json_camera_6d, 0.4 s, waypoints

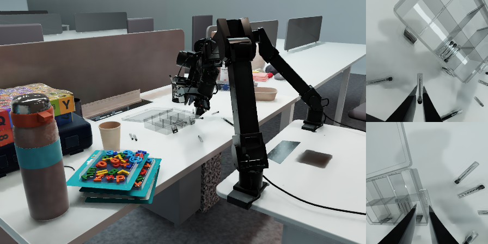R 21 -82 1330, -26 92 29, 78 2 62, 18. L 56 -25 1186, -25 83 50, -8 -53 85, 8. Camera 465, 0 -93 -36
{"right": {"position": [0.021, -0.082, 1.330], "rotation": [-0.563, -0.392, 0.727, 0.784, 0.023, 0.620], "gripper": 0.018}, "left": {"position": [0.056, -0.025, 1.186], "rotation": [-0.965, -0.174, -0.199, -0.079, -0.529, 0.845], "gripper": 0.008}}

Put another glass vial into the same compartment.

{"right": {"position": [0.038, -0.088, 1.377], "rotation": [-0.284, -0.506, 0.815, 0.950, -0.034, 0.310], "gripper": 0.018}, "left": {"position": [0.021, -0.046, 1.226], "rotation": [-0.957, -0.254, 0.137, 0.264, -0.578, 0.772], "gripper": 0.002}}
